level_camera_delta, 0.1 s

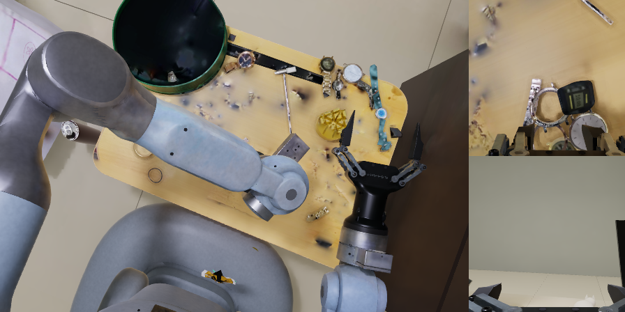R 251 706 96, 19 -3 98, 98 -1 -19, 103. L 32 1002 30, -15 98 15, 71 21 -67, 48. Camera 1056, 1 100 4, 100 -1 0

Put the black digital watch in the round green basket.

R500500500500500500500 L516501504501493502501
